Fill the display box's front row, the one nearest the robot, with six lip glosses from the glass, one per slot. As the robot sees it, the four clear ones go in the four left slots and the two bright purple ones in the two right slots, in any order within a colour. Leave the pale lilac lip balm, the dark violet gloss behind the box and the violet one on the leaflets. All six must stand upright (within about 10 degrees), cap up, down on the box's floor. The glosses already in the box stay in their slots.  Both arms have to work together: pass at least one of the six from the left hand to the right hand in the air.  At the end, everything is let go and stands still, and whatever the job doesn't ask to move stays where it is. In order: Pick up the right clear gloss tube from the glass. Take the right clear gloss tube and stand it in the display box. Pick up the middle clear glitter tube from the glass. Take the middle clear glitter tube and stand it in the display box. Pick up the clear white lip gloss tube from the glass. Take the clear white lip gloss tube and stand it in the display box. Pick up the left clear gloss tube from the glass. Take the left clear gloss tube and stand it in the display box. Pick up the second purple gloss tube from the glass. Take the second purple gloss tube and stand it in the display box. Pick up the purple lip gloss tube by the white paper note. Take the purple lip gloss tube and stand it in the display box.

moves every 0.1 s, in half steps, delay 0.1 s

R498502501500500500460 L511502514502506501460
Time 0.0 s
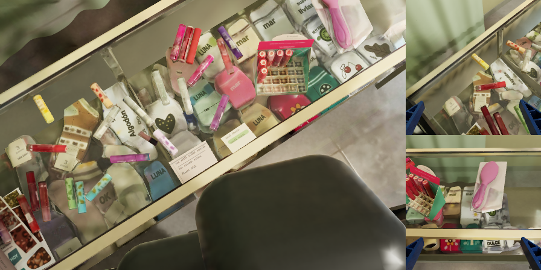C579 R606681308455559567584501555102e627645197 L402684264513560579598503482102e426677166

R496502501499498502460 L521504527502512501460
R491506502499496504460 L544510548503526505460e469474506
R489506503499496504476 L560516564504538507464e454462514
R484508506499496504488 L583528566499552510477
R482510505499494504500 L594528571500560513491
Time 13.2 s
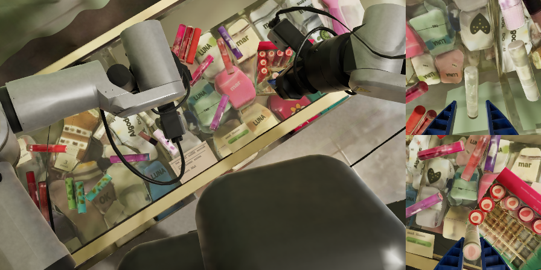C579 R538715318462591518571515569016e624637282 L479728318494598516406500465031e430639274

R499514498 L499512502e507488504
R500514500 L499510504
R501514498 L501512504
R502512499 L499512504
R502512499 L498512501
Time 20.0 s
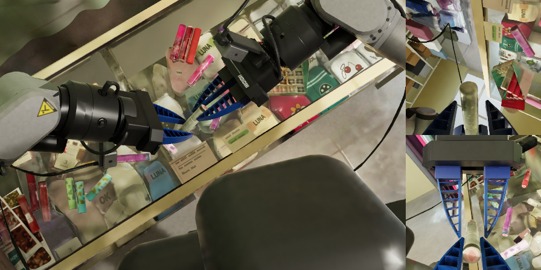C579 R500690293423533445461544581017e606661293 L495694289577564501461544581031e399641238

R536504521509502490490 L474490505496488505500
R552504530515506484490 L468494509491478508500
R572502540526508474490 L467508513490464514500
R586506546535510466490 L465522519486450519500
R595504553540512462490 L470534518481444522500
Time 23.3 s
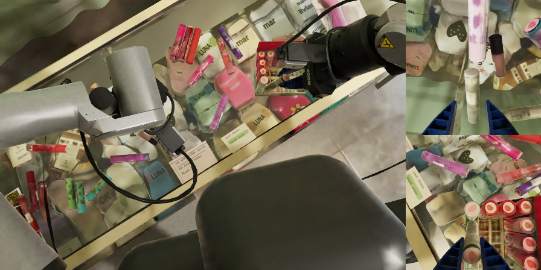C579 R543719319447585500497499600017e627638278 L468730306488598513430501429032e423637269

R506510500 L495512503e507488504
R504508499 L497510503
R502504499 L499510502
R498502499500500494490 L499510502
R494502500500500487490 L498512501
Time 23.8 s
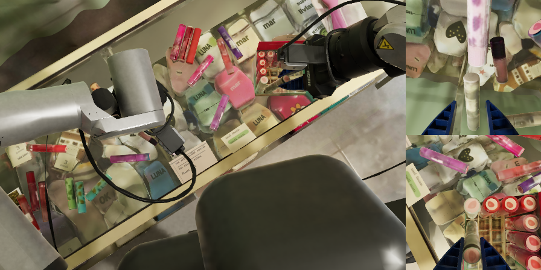C579 R544721319448586500498499600017e626639279 L468733306488599512430501429032e424636270

R486498498501498484490 L498514501
R484498497502498480490 L498514501
R484498497500498479490 L498512501e505498504
R484498499500498479490 L498512501e505498504
R483498501501498482490 L498508501
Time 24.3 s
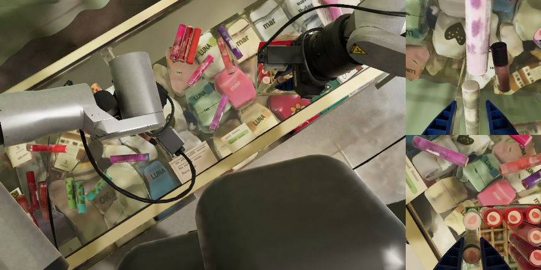C579 R542721319464593499498500600017e620641285 L468736306488599512430500429032e425637270

R485498500503498484490 L499506502
R489498501501498490490 L499504502
R492498500500498494490
hold
hold
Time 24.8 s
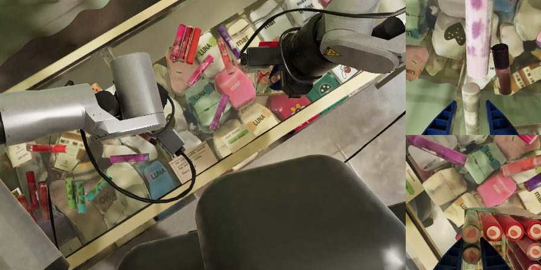C579 R539722319474597500497499600017e614642291 L468737306488599512430500429032e425637270

hold
hold
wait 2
R500500500500500500529 L500500500500500500469
R500500500500500500529 L500500500500500500469
R500488500500500500523 L500500500500500500483
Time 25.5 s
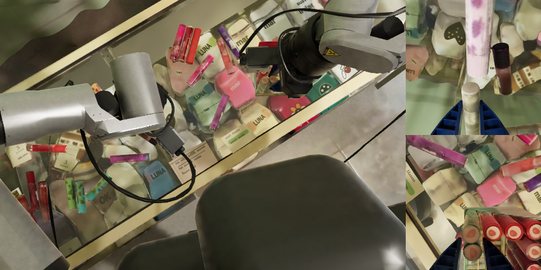C579 R539721319475597500497499600022e614642292 L468737306488598513430500429017e425637270

R500478500500500500505 L500498500500500500486
R494462498499500504500 L501490498500500500486
R489452495496498507500e505468497 L503480497500500500486
R479452492492496514500e506472495 L508462494503508497490
R474456490488498519500 L513450491506518493490
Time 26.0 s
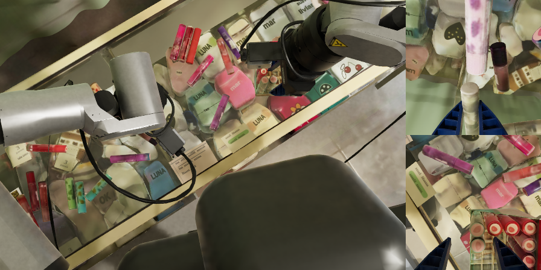C579 R537714317471596496495503600045e614639291 L468735305488599513429501430015e424636269

R469462487483498522500 L522444490510532488490
R465468485482496526500 L529442486515544484490
R463472483482496526500 L532444484520554481490
R464472481480496525500 L535448481521560477490
R462470480480496525500 L533452480521560477490e439498424
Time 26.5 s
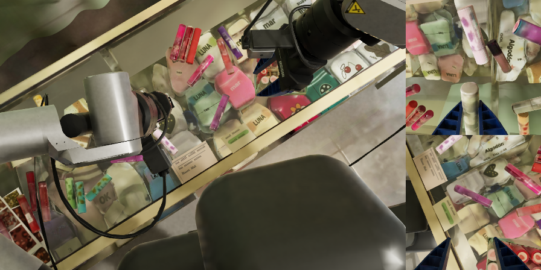C579 R529705313454587481490516598045e615639291 L474722302506597524411516457015e415629260

R464472481480498525500 L531454480521560477490e445504423
R464472479480496525500 L533454479522560475490
R464472479480496525500 L532452478519558477490
R462472480480496525500 L532454478519558477490
R464472479480496525500 L532450482522560475490
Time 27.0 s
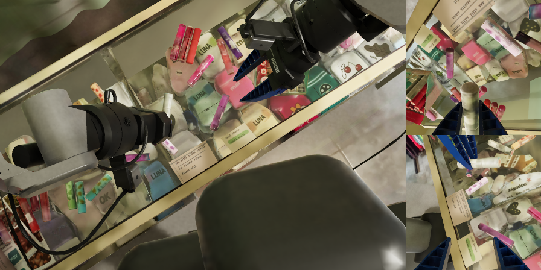C579 R518696306435566463479531593045e613645292 L485709296546585527412540524015e402628242

R464472479480496525500 L532448482522562473490
R464472479480496525500 L537442482525568472490e486540483
R464472479480496525500e483524508 L537442482525568472490e490546497
R464474479480496525500e481524507 L537444480523564471490e497548510
R464488479484496518500 L529458486517548478490e500538513
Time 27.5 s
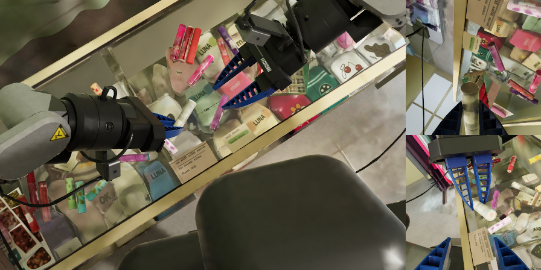C579 R510689301425544451467540585045e610652293 L491700292567573513438545565015e399632237

R466498475488498513500 L517474492508526486490
R468508474493498508500 L507488496502510494490
R472514473 L502496499
R481514480
R487512486
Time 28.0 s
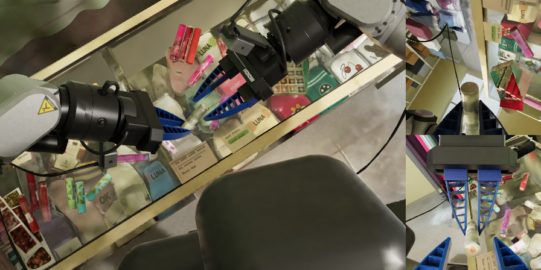C579 R501688295422531446461543581045e606658294 L495694290576564501461545580015e400637239

R494508492
R499502496
hold
hold
hold
R502502501498500499460
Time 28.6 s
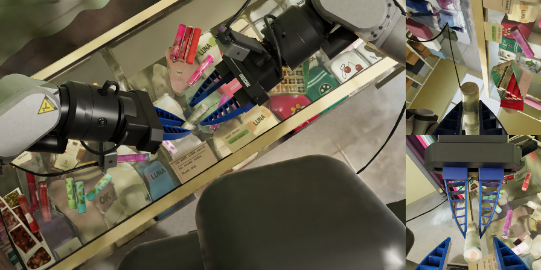C579 R499689293422531445460543581045e605659293 L495694290576564501461545580015e400637239

R501504502498500499460
R502502501498500499470
R500500500500500500485
R500500500500500500485
R500500500500500500485
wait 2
L500500500500500500518
L500500500500500500518
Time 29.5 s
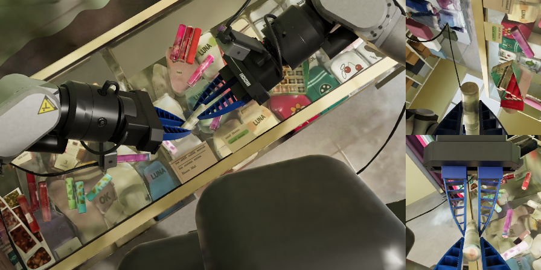C579 R500690294422531445461544581016e605659293 L495694289576564501461545580017e400637239

R509500505 L494496500502500501513
R517500507 L487490500
R539504518509504492490 L472494502499498504500
R557504527515506484490 L460500503500496508500
R580504538524508474490 L443512508499492516500
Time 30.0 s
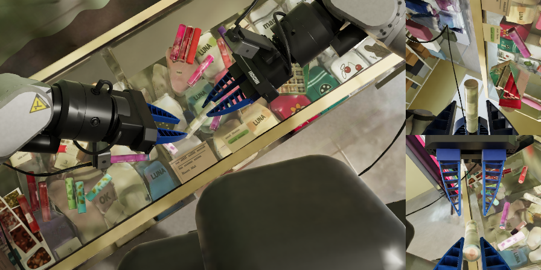C579 R505691296423536448464543583016e609656292 L492693289575566502459544580031e399636237

R595504545533510466490 L433522509499488525500
R606502550541512460490 L423542513499484531500
R608502553544512457490 L419556512500482535500
R606502552542512456490 L417562511497482539500
R604504549542512458490 L419562512497482539500
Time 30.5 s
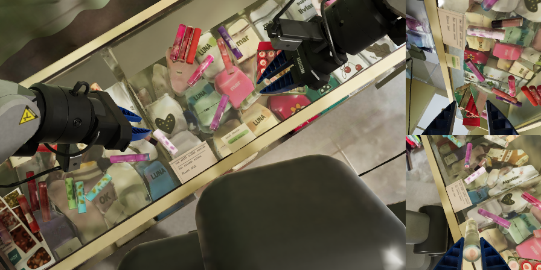C579 R532694309439574473486523596016e622636284 L473702293555583510439532572031e398631233

R586520540534508468490 L419564512499482539500e500512506
R568532531527506479490 L420566510496482541500e500518513
R541554518514506494490 L431562507496484534500
R520570510505504504490 L439560507497488530500
R510574503500502508490 L453550505500490523500
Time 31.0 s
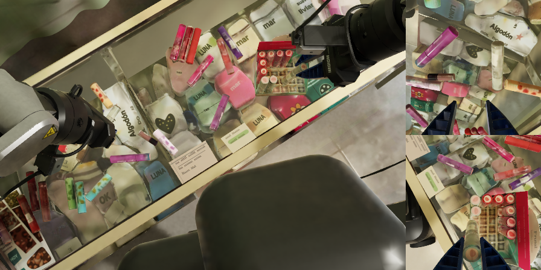C579 R549702318453588498495499600016e628627275 L452719296521597514420509560031e399633236

R502568501499500510490 L463542504499492516500
R501550498498502508490e504536499 L479532500497496510500
R501534498496502505490e504530499 L490522497
R499514502 L494512498
R499504502 L496506499
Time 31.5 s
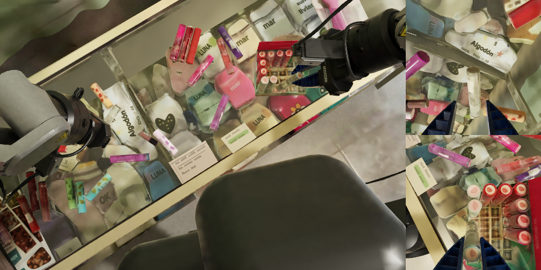C579 R549714319447585498496500600016e629633275 L446726297510598514417501556031e400636239

hold
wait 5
R496506499 L499502502
R494512500 L501504502
R496514499 L503508505
R499514498 L505510506
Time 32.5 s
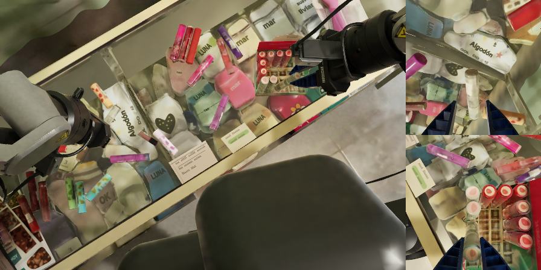C579 R548716319447585498496500600016e629635275 L446728297510598514417501556031e400636239

R500512500 L505510506500498500500
R500512500 L503510505
R502512501 L503510505
R502514501 L505510506
R504514501 L505510506500498500500
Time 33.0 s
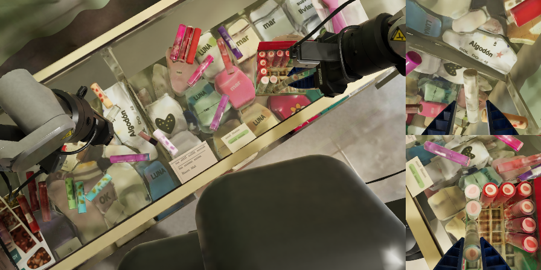C579 R548719319447585498496500600016e628636276 L447730299510598514417500555031e400638241

R506512500 L503510505
R504508499 L501512502
R502506499 L502512501
R499506498500500494490 L500512500
R496506499500500487490 L500512500
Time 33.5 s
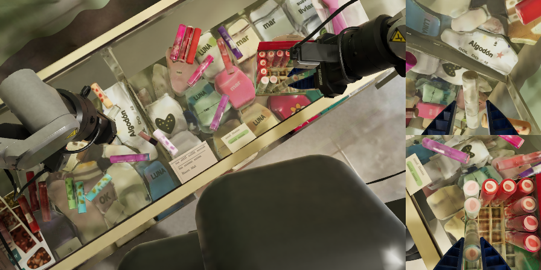C579 R549720319447585498496500600016e628637276 L447733300510598514416500555031e401640243

R490506497501498482490 L500512500
R500500500500500500490 L500500500
R500500500500500500490 L500500500
R508506507500504492490
R498500499
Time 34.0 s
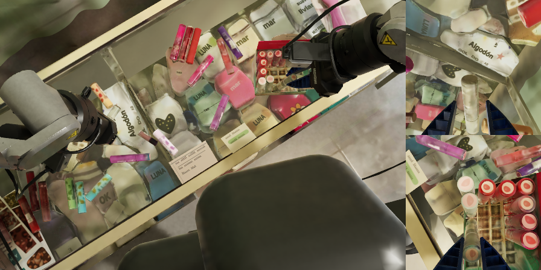C579 R548721320453588499498500600016e627638278 L447734300510598514416500555032e401641243

hold
hold
hold
hold
hold
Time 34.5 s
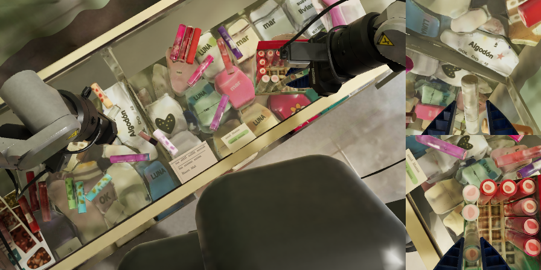C579 R548721320454589499497500600016e626638279 L447734300510598514416500555032e401641243

hold
hold
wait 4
R502500499501498498490 L500502500
R503498497501496498490 L500506500
L501506498
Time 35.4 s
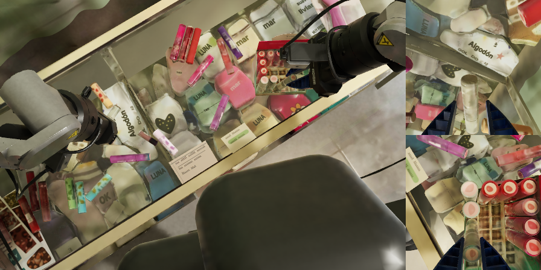C579 R548721320454589499496499600016e626638279 L447735300510598514416500555032e401641243

R500500500499498498490 L501506498
R500500500499500496490 L501506498
R498498501501500496490 L501508498
L501506498
R496500501501500498490 L501506498
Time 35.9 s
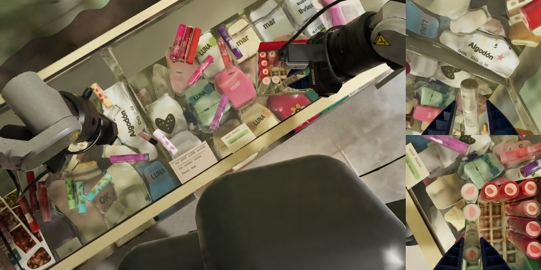C579 R548721319457590498495500600016e626638280 L447736300510598514416500555032e401642243

R496502501501500496490 L500506500
R496502499 L500504500
R496502499499500496490
R494502500500500492490
R492504500500498492490
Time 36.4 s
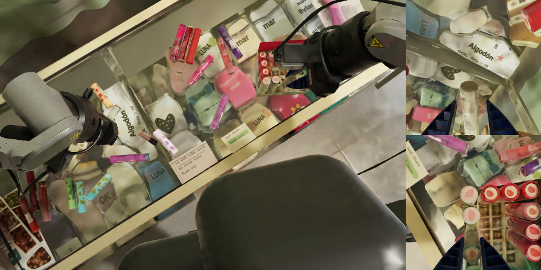C579 R548721319461592499496500600016e624638281 L447737300510598514416500555032e401642243

R492502498500498492490
R492502500500500492490
R492502500500500492490
R492502500501500490490
R494502498500500494490
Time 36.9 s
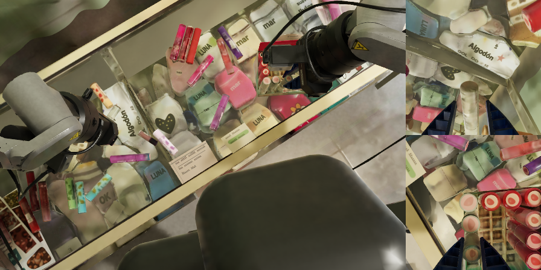C579 R546721319469595499496500600016e621640285 L447737300510598514416500555032e401642243

R492502498499498496490
R492502498500500494490
R492502498500500492490
R492502498500498494490
R494502498499498496490
